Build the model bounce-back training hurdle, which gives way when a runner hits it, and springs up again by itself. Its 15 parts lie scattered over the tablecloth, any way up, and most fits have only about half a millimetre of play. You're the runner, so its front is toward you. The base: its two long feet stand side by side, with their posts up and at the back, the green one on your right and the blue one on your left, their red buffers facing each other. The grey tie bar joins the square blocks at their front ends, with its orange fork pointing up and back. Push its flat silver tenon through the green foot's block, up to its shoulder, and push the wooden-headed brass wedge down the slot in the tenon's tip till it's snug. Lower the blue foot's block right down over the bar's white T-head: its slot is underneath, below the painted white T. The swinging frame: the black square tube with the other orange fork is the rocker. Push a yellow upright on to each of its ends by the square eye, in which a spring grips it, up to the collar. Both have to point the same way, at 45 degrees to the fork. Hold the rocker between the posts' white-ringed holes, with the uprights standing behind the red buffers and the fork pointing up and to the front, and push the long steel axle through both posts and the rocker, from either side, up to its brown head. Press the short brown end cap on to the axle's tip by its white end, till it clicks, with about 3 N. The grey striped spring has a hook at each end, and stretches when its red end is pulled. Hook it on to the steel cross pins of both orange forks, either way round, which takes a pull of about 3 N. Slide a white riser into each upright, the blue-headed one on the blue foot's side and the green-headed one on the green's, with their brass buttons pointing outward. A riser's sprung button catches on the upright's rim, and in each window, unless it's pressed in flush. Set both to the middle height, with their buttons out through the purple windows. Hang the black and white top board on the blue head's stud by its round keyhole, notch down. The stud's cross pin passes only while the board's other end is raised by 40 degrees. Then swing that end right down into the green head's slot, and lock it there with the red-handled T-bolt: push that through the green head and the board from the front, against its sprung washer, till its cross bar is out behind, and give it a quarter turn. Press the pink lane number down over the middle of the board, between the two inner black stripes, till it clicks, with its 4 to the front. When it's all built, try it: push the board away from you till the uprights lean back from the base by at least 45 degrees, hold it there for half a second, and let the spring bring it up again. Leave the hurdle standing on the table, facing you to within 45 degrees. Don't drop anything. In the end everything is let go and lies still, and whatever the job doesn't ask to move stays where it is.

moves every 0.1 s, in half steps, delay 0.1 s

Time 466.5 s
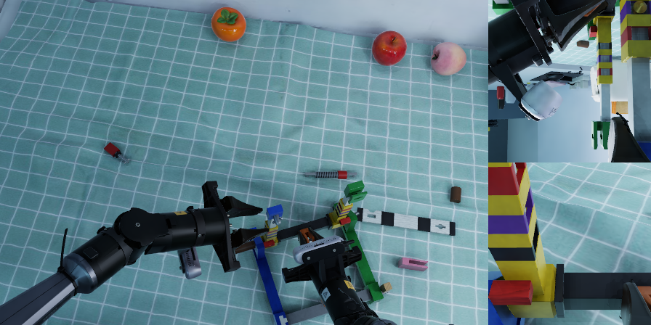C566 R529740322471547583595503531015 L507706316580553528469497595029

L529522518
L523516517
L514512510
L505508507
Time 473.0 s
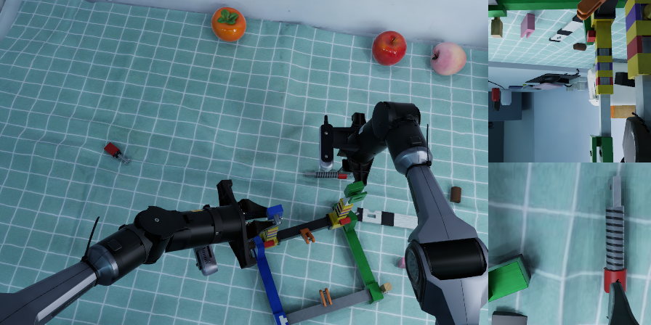C566 R549743359482598506505494600031 L512710319580553529468496595012

R512496498
R510492500
R510492500
R510494500
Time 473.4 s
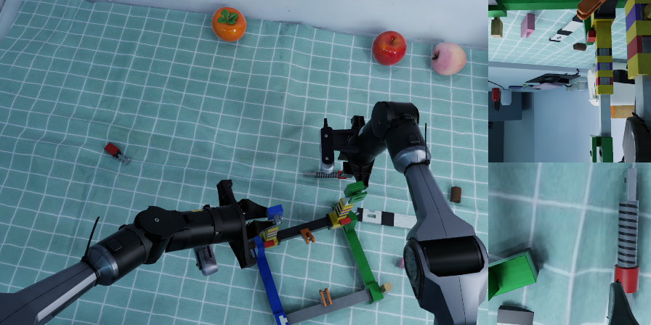C566 R550744358483598504504497600031 L512710319580553529468496595012

R508494501
R504496501
hold
hold
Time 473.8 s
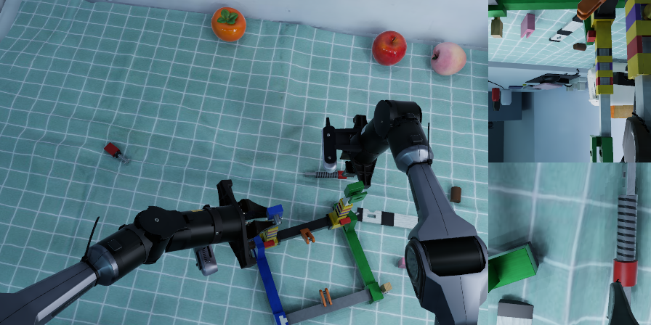C566 R551744358483599504503497600031 L512710319580553529468496595012

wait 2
R496514499498500498500
R494528499494498499500
R492544499492498499500
R488554500492498499500
R488550498
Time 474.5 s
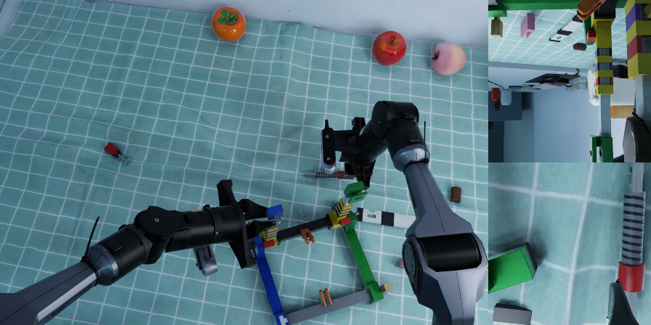C566 R551748358484599501503500600031 L512710319580553529468496595012

R486544502
R487532504
R486528502
R488520500
